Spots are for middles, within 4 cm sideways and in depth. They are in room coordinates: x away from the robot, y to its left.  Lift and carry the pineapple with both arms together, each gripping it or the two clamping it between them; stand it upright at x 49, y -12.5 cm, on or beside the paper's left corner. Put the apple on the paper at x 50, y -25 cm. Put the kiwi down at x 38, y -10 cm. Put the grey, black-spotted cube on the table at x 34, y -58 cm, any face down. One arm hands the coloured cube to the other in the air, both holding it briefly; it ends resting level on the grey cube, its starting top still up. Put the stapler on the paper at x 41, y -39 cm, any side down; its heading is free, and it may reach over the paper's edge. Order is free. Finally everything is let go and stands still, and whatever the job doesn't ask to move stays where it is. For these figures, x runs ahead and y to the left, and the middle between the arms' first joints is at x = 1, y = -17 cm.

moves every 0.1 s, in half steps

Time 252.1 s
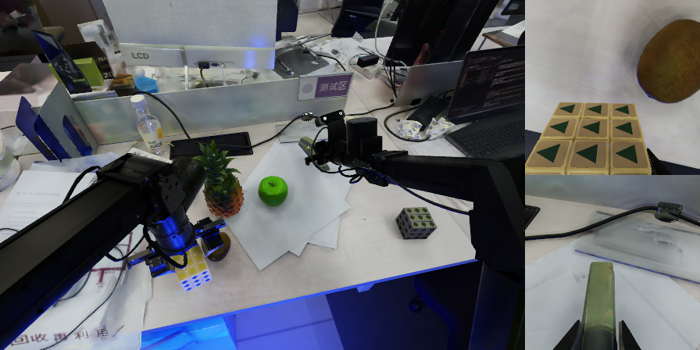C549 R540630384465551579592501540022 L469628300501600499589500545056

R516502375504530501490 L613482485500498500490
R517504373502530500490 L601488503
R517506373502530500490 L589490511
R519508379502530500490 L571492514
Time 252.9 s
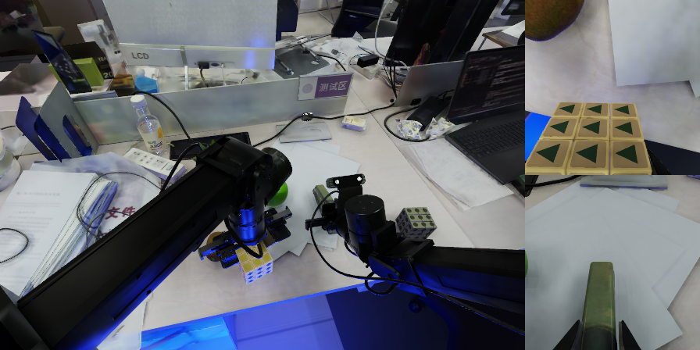C549 R542633340486549586599501515022 L496624303500600499589500546056

R515552487500512498490
R510544502500508498490
R510534502500506498490
R510520502500506498490
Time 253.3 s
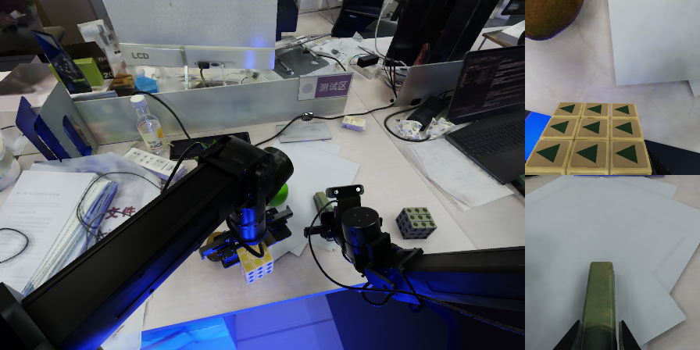C549 R543638340488547587599502513022 L496624303500600499589500546056

R510518500499506496490
R511518498497506495490
R511518498497506495490
R511518498495506495490
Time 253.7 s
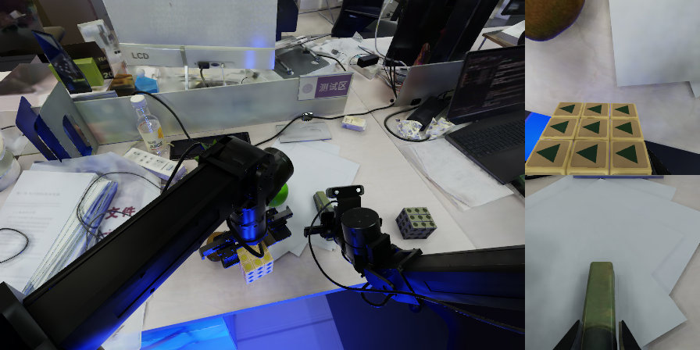C549 R543638340488547588599502513022 L496624303500600499589501546056

R511518498495504495490
R511518498495504495490
R511518498495504495490
R509518498495504495490
R509518496495504495490
R509518496495504495490
R511518498495504495490
R511518498495504495490
R509518498495504495529
R509518496495504495529
R509520496495504493521
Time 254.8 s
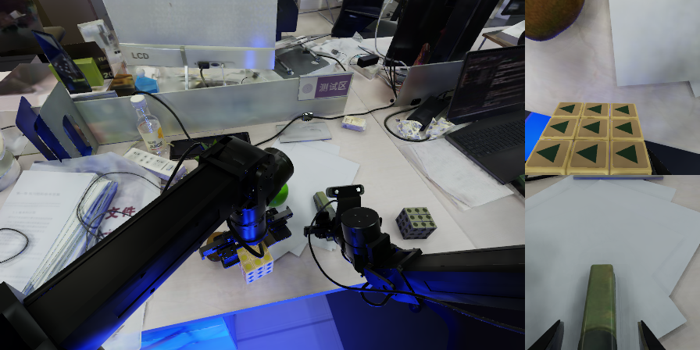C549 R543638340488546588599502512047 L496624303500600499589501546056

R509520496495504493500
R511520496495504493500
R511522496493504493500
R511524496493504493500
R513504484493504493500
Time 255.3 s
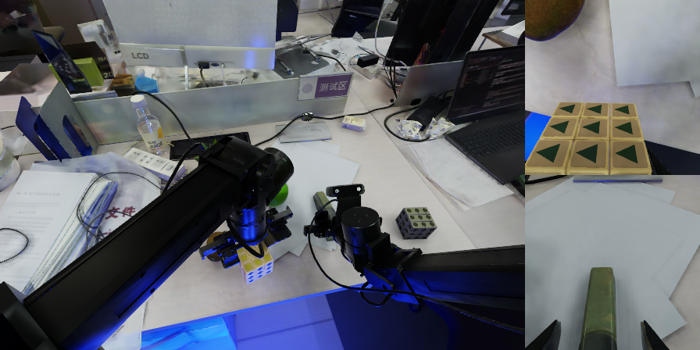C549 R543637340488546588599503512049 L496624303500600499589501546056

R516486472493504493500
R514466450493502493510
R513464431491500492510
R502484407493496493511
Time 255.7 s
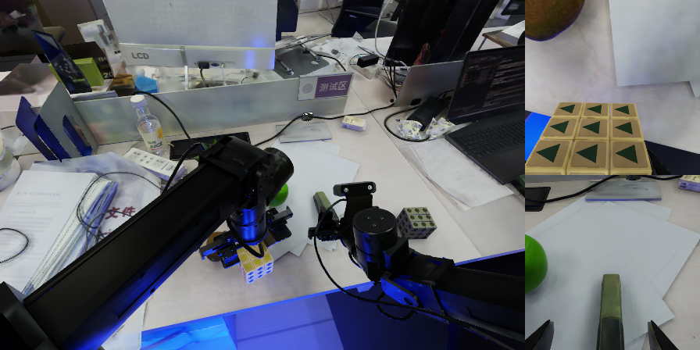C549 R542624331485543589599504515059 L496624303500600499589501546056

R493508389496492491506
R484524383498488489509
R481518388502488492506
R465514395503490493509
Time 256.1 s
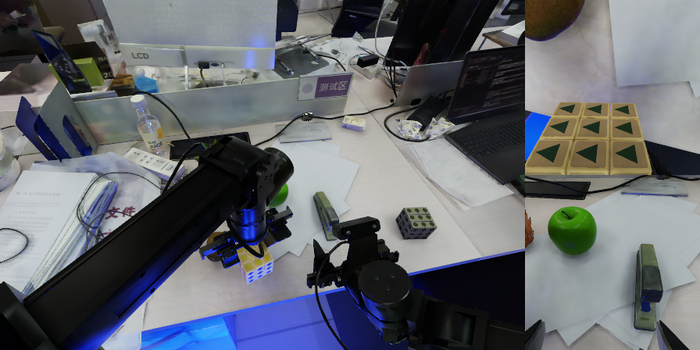C549 R535622310473539588596505527070 L496624303500600499589501546056

R452512401505490493507
R439510415506490491510
R431506427508490491506
R429504444507492493507
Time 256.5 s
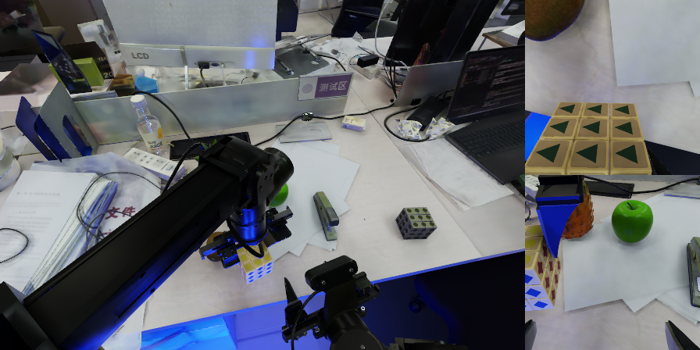C549 R520621293462536585592504539080 L496624303500600499589501546056

R436504453509494494505
R447502467509496496506
R456504475507498493500
R472508484505500493500
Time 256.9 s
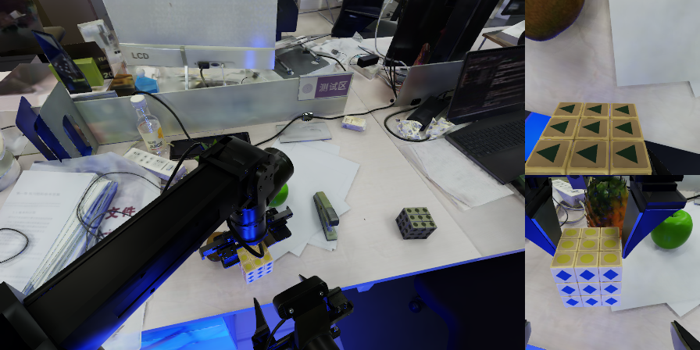C549 R508620286456532584589504545086 L496624303500600499589501546056

R482510488506500491500
R496514497506504491500
R504514503504504491500
R511514506504504491500
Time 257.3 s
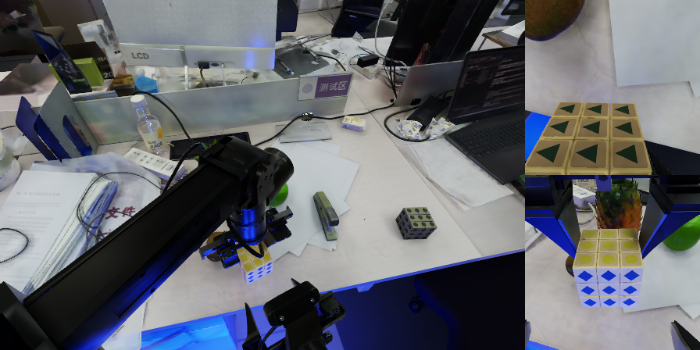C549 R505619284455531584589504546087 L496624303500600499589501546056

R511514504504504491500
R509514504502504490500
R511518504502504488500
R511518504502504488500
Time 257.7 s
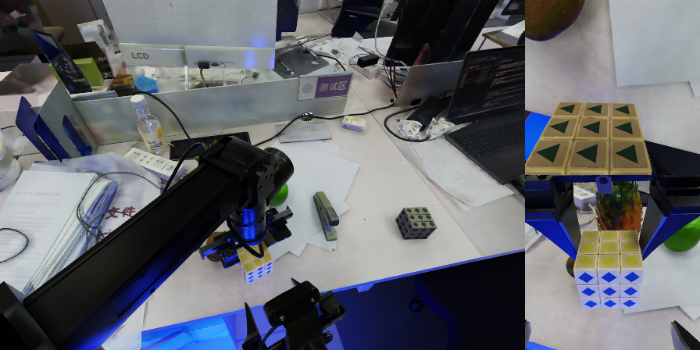C549 R505619284455531584589505546087 L496624303500600499589501546056

R511518504502504488500
R511516504502504488500
R511516504502504488500
R509516504504504489500
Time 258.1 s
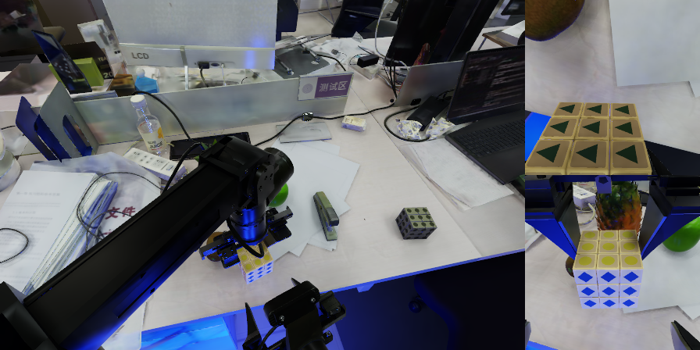C549 R505619284455531584589504546087 L496624303500600499589501546056

R509516504504504491500
R509516504502504490500
R511518504502504488500
R511520504502504488500
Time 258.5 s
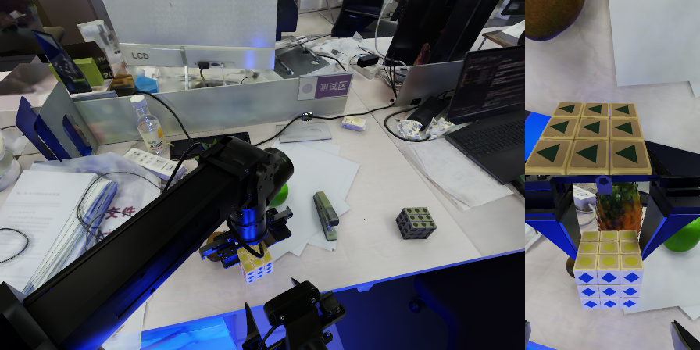C549 R505619284455531584589504546087 L496624303500600499589501546056

R511518504502504488500
R511518504502504488500
R502526523502504488500
R490532539504504491500
R480538553502504490493
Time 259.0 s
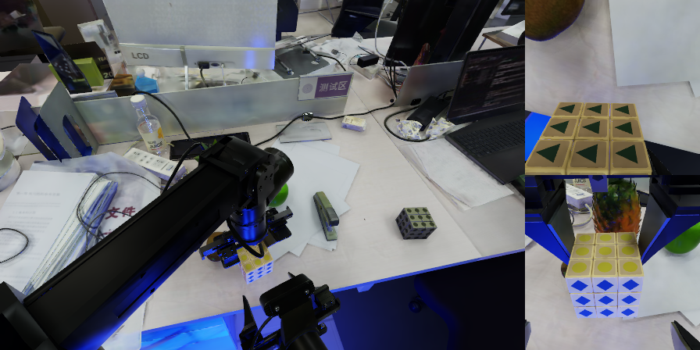C549 R503621289456531584589504545086 L496624303500600499589501546056

R474538558502502490493
R480534553502500490494
R484532542502500490500
R488526528502500490500
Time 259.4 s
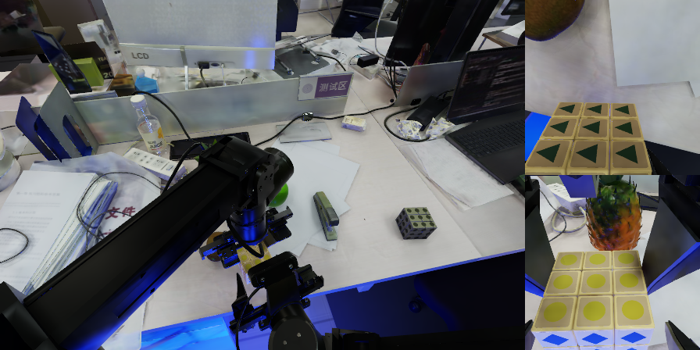C549 R499624298457530585590504544079 L496624303500600499589501546056

R494526519500500490500
R500524512500502490495
R503524505500502490495
R506522501500502490500
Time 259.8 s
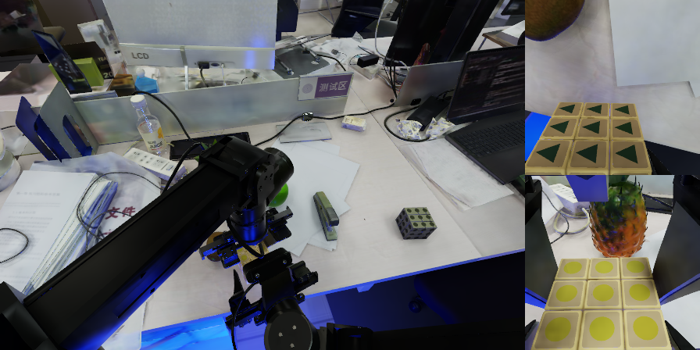C549 R497625300456530585589504545075 L496624303500600499589501546056

R508522502500502490500
R508522502500502490500
R510522502498502489500
R510524502498502489471
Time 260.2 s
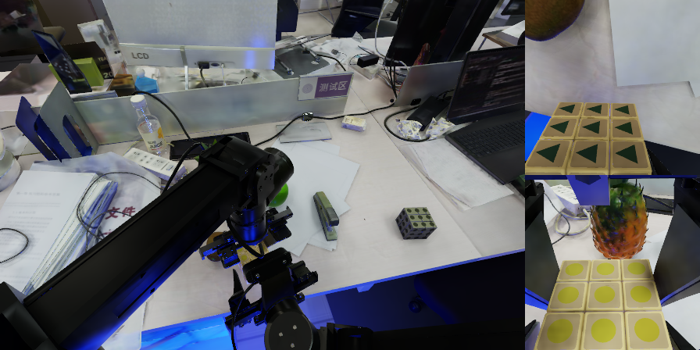C549 R497624300456530585589504545069 L496624303499600499589501546056

R510524502498502489471
R508524502500502490482
R508524500500502490490
R508522500500502490490
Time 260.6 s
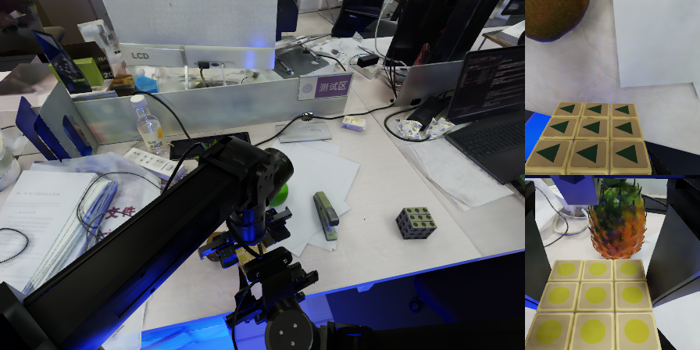C549 R498625300456530585589504545056 L496624303498600499589502546056

R508522502498504489490
R510524502498504489490
R510524502500502490490
R510524502500502490490
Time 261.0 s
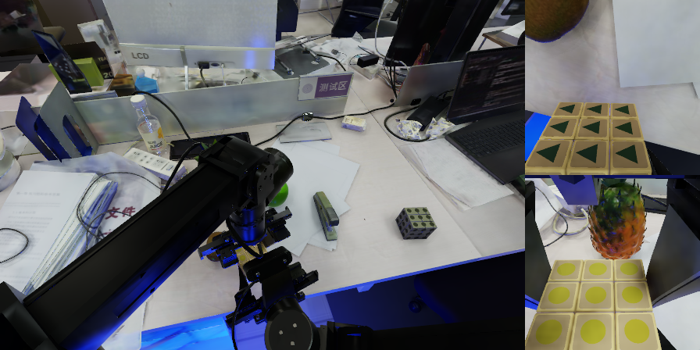C549 R498625300456530585589503545056 L496624303498600499589502546056

R510522502500502490490
R508522500498502489490
R508522500498502489490
R508524500498502489490
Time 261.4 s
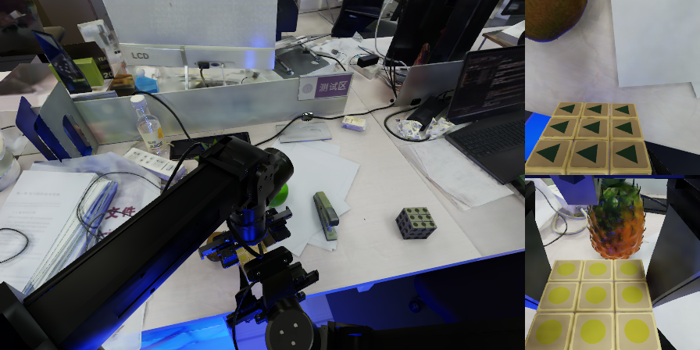C549 R498625300456530585589503545056 L496624303499600499589502546056

R508524502498502489490
R508524502498502489490
R506524499498502489490
R506524499498502489490
R508524502498502489490
R508524502500502490490
R508524502500502490490 L500502498498500500524
R506522499498502491490 L500502498498500500524
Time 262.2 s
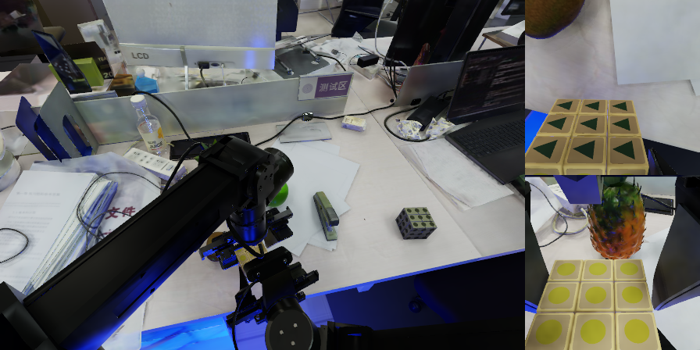C549 R498625300456530585589503545056 L497624303501600498589500546069

R508522502498504491490 L498500500500502500517
R510522502500504490490 L491502504
R508518502500504492490 L491502506503502505500
R508518502500504492490 L491500506503500505500
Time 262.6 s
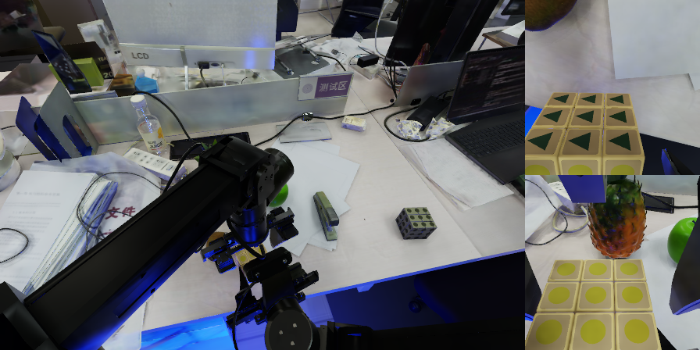C549 R498625300456531584589503545056 L497624302502600497589500546079

R508518502500504492490 L491500506505500505500
R508518502500504492490 L484480509505502507500
R508518502500504492490 L477458512505502507500
R523512484502504492490 L435458500512502511500
R537504464501504496490 L395476484515504515500
